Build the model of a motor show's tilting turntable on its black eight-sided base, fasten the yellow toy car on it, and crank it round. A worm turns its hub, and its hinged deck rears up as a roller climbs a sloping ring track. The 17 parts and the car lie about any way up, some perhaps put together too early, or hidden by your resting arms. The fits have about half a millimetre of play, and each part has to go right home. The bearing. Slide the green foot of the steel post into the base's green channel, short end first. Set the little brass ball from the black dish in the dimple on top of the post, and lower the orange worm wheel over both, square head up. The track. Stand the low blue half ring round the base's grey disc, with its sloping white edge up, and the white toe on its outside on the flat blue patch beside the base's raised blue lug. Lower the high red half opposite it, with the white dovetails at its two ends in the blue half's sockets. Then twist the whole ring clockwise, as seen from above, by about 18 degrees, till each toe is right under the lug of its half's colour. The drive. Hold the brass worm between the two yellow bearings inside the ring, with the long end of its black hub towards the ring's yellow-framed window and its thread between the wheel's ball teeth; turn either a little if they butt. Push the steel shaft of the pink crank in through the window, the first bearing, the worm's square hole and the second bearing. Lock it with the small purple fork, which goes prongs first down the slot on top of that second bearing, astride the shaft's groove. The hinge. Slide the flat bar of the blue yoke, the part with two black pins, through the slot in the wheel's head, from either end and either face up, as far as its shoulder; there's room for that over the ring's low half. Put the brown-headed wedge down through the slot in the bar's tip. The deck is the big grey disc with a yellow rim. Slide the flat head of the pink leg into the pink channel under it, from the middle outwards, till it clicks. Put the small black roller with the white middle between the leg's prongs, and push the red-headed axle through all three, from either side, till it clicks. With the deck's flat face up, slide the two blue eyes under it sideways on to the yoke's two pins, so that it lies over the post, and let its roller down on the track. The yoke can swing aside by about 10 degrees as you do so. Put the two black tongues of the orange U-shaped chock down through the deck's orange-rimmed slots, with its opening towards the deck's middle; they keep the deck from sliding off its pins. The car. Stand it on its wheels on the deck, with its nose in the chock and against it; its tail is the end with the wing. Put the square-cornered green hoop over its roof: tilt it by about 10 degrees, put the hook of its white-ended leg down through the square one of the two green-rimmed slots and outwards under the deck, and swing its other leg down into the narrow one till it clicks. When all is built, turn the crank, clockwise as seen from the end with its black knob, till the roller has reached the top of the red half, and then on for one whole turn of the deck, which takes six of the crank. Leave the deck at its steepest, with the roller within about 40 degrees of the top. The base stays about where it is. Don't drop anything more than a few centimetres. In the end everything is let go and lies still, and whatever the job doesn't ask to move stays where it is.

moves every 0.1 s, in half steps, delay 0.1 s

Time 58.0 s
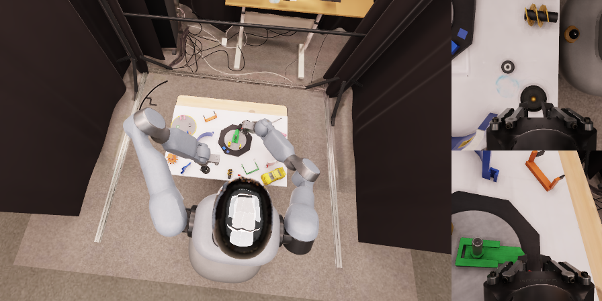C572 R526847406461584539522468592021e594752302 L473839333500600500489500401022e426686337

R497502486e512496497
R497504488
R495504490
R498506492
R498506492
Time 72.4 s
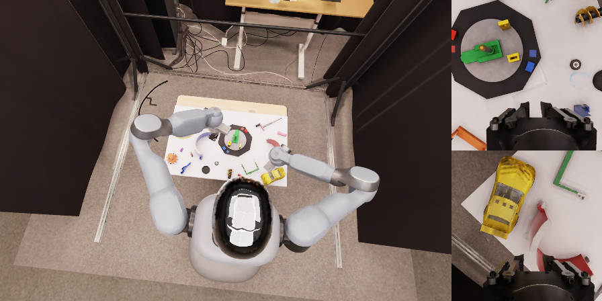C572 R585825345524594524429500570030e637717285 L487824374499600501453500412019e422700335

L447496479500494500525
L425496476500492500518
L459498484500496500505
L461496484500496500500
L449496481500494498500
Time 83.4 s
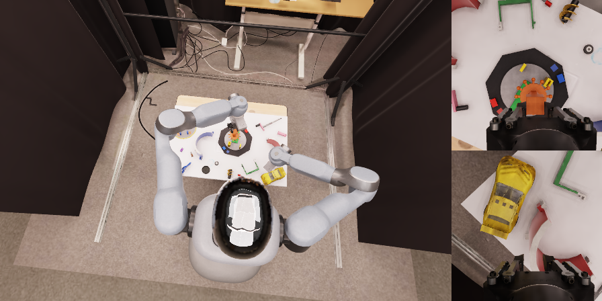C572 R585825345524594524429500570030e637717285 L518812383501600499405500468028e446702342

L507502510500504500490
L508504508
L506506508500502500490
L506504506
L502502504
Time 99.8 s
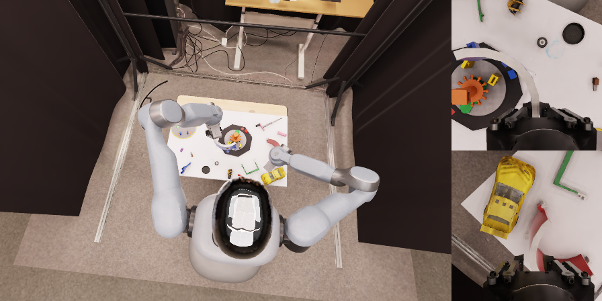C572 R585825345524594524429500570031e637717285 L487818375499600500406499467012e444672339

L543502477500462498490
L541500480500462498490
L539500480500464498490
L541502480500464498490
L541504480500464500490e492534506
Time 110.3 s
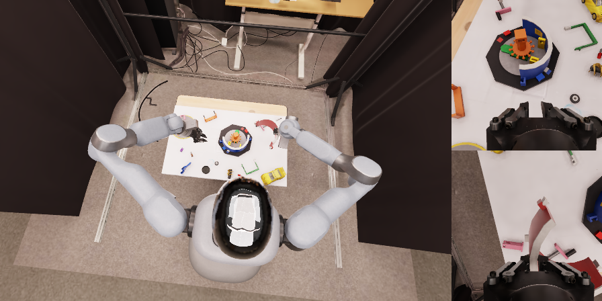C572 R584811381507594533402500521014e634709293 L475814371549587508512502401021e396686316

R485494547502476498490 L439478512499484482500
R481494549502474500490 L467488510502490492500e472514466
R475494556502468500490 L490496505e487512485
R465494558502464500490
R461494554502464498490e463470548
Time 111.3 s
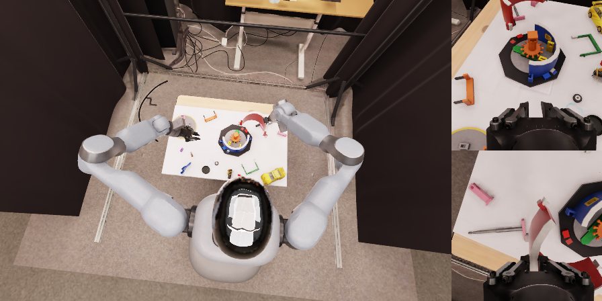C572 R563812402486594531409499460014e618703311 L467811373556582513521501402021e388689307

R440502536502464500490e433458552
R442508531502466498490
R443514525502470498490
R457514517502478498490
R457518511502480500490e447488527
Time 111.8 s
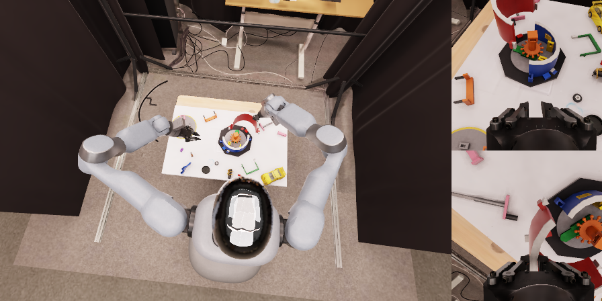C572 R547815407477594525425499434014e604698321 L467811373556582513521501402021e388689307

R454520509502478500490e443488527
R454516509502480498490
R469510514504486498490
R478514505502490500490
R482516497502492500490
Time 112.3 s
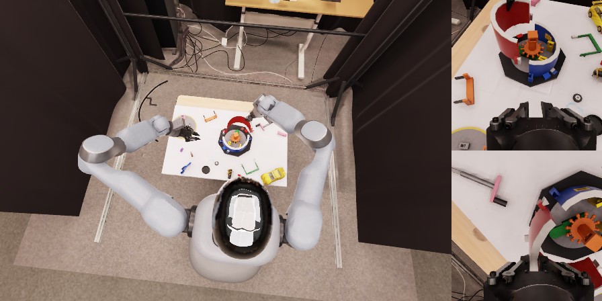C572 R537820407473594521436499423014e593699326 L467811373556582513521501402021e388689307

R486512497502492500490
R488510499502494500490
R488508501500496500490
R490506501500496500490
R492504502
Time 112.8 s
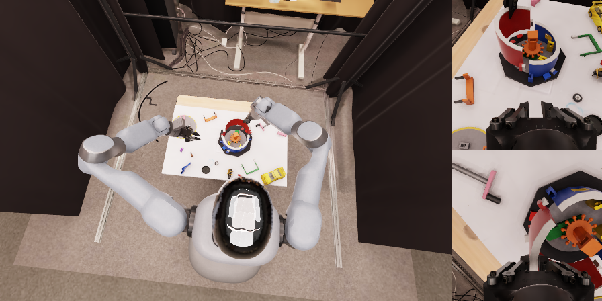C572 R533823405472594519441499420014e590701327 L467811373556582513521501402021e388689307

R494504502502496500490
R492506500
R492502500
R496500504
R496498504
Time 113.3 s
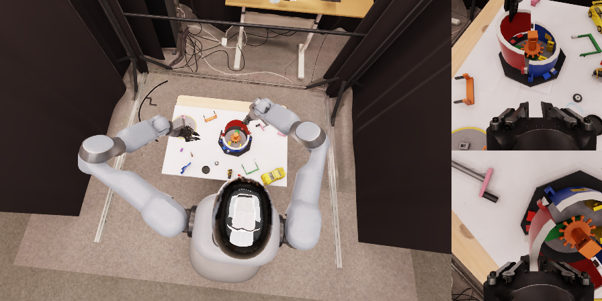C572 R532825405472594519442499418014e590701327 L467811373556582513521501402021e388689307

R498498504
R498496504
R498496504
R498496504
R498496506
R498496506
R498496506
R498496506
R498496504
R498498504
R498498504
R498496504
R498496504
R498498504
R498496504
R498496504
R498498504
R498498504
R498496504
R498496504
R498498504
R498498504
R498496504
R500498496
R499504490502502500490
R499506488
R495506488
R497508490
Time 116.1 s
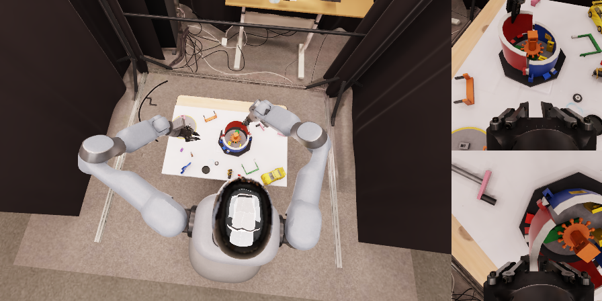C572 R532826403473594520441500419014e591702327 L467811373556582513521501402021e388689307

R498508492
R498510494
R498510494
R498510494
R498512496
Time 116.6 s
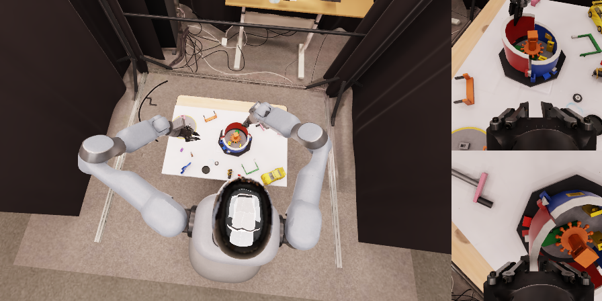C572 R532828402472594520441500419014e592702327 L467811373556582513521501402021e388689307

R498510496
R498510494
R500508494
R498508494
R500508494
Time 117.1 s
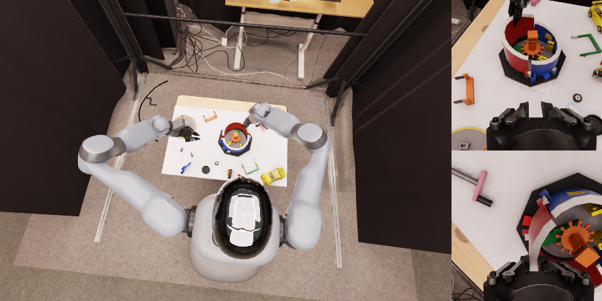C572 R532828402472594521441500419014e591703327 L467811373556582513521501402021e388689307

R502506494
R502506494
R502508494
R504508494
R504508494
R506508494
R506508494
R504508492
R502508492
R502508494
R502508494
R502508496
R502508496
R502508496
R502506496
R502506496
R502506496
R500500500
hold
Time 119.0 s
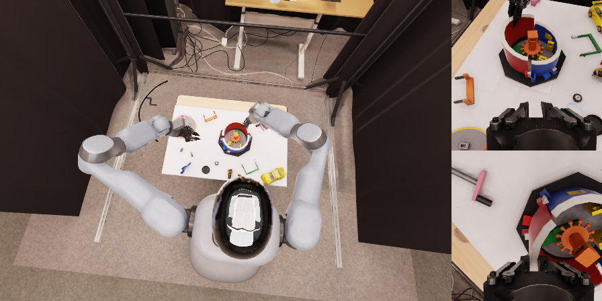C572 R532829402472594520441500419014e591703327 L467811373556582513521501402021e388689307

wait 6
R500496500
R500490502
R498486500504496506490
R494484498507492512490
R496490498505494510490
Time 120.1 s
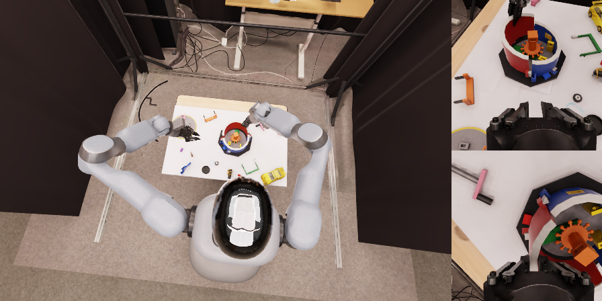C572 R532827402470593521443500418014e592703326 L467811373556582513521501402021e388689307

R496492500
R496496500
R496496500
R496496500
R496496500
R496496500
R496498500
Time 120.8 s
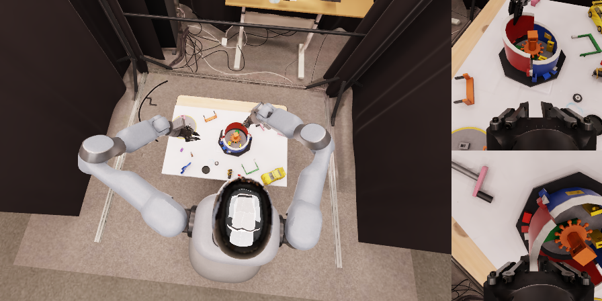C572 R531827402467592522445500417014e594702326 L467811373556582513521501402021e388689307

R498498502
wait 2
R498498504
R496498506
R496500506
R498500504500498500490
R498500502
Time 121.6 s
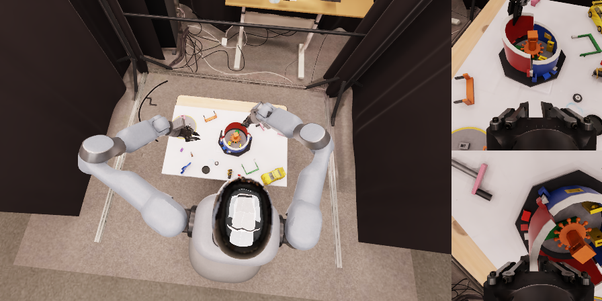C572 R531826402466592521445499416014e594702326 L467811373556582513521501402021e388689307

R498502504500498502490
R498502506
R500502506502498500490
hold
Re504508498
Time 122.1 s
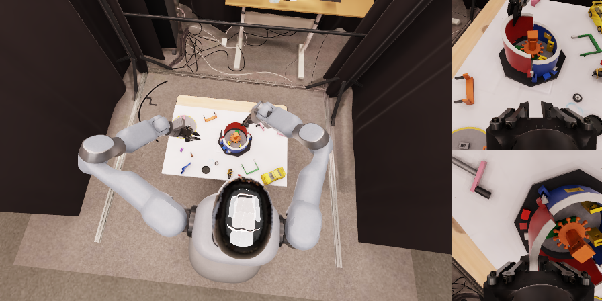C572 R530826402465591520447498415014e593703326 L467811373556582513521501402021e388689307

Re506508498
hold
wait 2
R502502500
R504502500500498500490
R504504498
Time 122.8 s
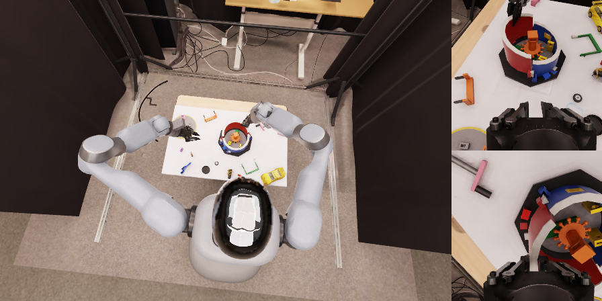C572 R530827402465591520447498415014e594704326 L467811373556582513521501402021e388689307

R504504498
R502506498
R502506498
R500508500
R500508500
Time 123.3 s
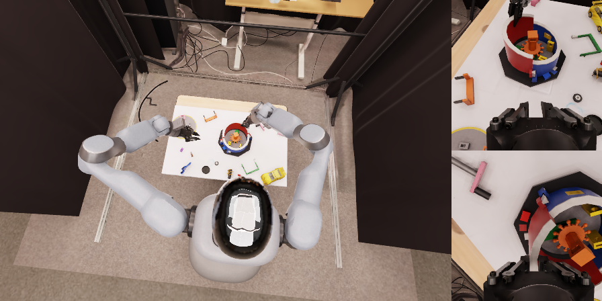C572 R530827402465591520448498415014e594704326 L467811373556582513521501402021e388689307

R502508500e506514496
R500508500e506516496
R500510500
R502510502
R500508502
